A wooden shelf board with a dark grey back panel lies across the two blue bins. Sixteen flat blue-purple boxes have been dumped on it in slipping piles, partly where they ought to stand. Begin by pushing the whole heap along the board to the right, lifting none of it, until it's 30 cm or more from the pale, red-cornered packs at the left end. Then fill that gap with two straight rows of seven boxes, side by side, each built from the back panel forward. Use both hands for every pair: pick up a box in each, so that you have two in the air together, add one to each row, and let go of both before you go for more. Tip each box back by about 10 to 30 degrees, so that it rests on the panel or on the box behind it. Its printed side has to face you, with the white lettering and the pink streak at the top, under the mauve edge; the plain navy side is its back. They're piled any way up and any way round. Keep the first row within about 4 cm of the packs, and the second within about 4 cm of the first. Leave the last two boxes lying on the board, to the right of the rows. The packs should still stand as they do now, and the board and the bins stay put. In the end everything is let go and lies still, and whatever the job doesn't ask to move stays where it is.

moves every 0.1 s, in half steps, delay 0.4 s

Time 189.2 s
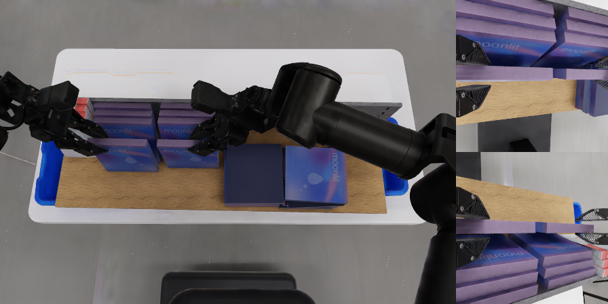C573 R477691317435576492502513599025e584629276 L424692317549586486496485401025e376621245

R516486518494502501500 L491484522489500502500
R521478515 L485476519494500501500
R526472510 L482472514
R538458513 L472458516
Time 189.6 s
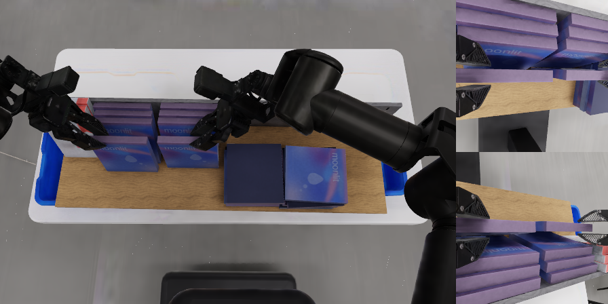C573 R478690320435575485502521598025e582628277 L423690320549584479497478403025e378622250

R546448513 L467444519
R532464512 L482460516
R513484507 L496486507
hold
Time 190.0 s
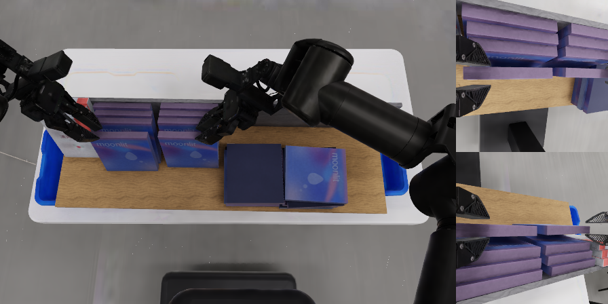C573 R483685321435574484502522597025e584625277 L419685323549584476497474403025e381621254

hold
hold
R509500504500512498540 L528498486504494491512
R517500508501526496540 L555494470509486481512
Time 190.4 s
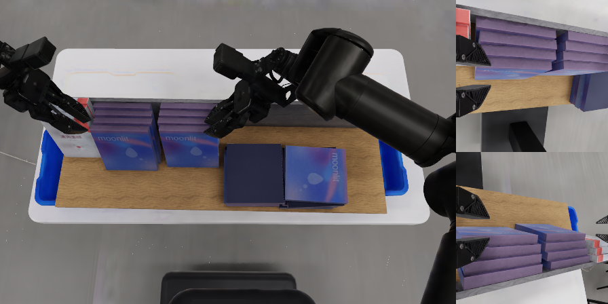C573 R486680323435574485503522598025e587622276 L417680325549584477497475403025e381620254

R518500504501524496536 L545496466508488483509
R516500502501524496518 L550496465508490483500
R518500504501528496508 L560494463511486480500
R516498504500522498500 L548496464508488483500
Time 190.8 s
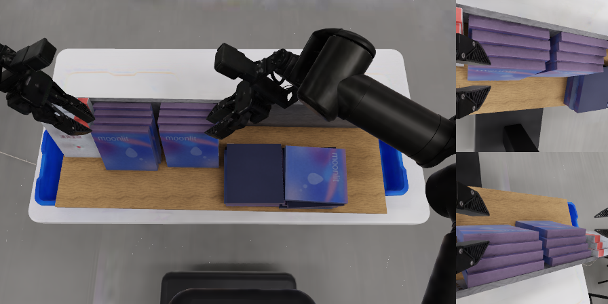C573 R488681324435575492513521597052e588623276 L422679323556581483501479402034e378619250

R516500504501522496500 L548496464508490483500
R519504507501528496500 L558494463511486480500
R516502504500524498500 L550496465508488483500
R518506504501524496500 L550496463508490483500
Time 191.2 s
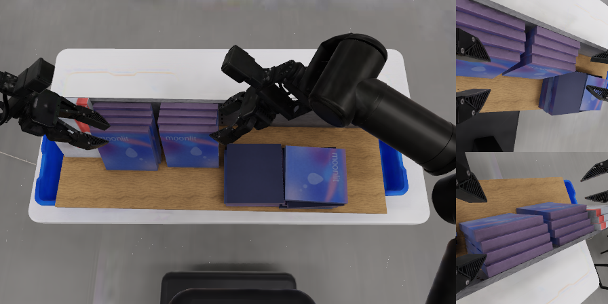C573 R492681325437578505532519593069e592626273 L434677316569572496509486401037e372618236

R518508504503528497500 L559496461511486480500
R516508502500524498500 L548500462506488483500
R518512502500524498500 L551500461506490483500
R519514507501528496500 L558494463511486480500
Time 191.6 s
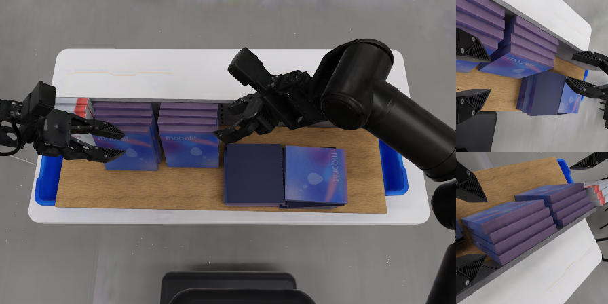C573 R495681327441579517548517586069e594629271 L443675311577564507516491402037e369616227

R516516502501522496500 L551498461507490481500
R516516504501524496500 L551498459507490481500
R519516505501528496500 L556496462509484480500
R516516502500524498500 L551498461507488481500
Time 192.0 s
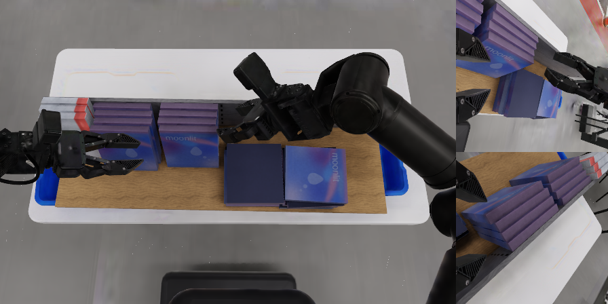C573 R499683328448580529564514575069e595634269 L454674305583551521526497403037e367613219

R516518500501524496500 L551498459507490481500
R520522501501528496500 L556496462509486480500
R515522497499522496500 L551498461505488481500
R519526498499526496500 L528500476500496490500
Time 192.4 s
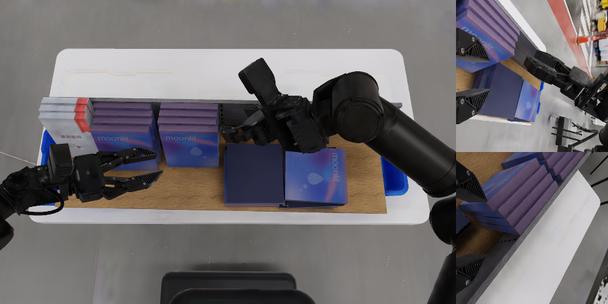C573 R502685329456581539577512563069e597637266 L465673298587538531534499406037e367612214

R522528503501534494500 L508502492
R523540499499536494500
R521542499499536496500
R521544499501536496500
